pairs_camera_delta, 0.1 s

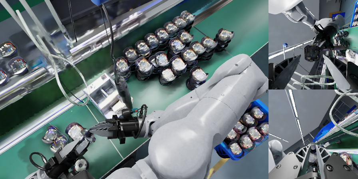R -137 134 573, -95 -1 -31, -28 -38 88, 13. L -171 163 577, 67 -73 -13, 33 14 93, 64. Camera 841, -1 -40 -92

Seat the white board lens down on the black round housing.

R: position x=+0 y=+0 z=+0 rotation rx=-0.1 ry=+0.1 rz=-0.1 grip=-13 | L: position x=+10 y=-7 z=-2 rotation rx=+0.0 ry=-0.1 rz=+0.7
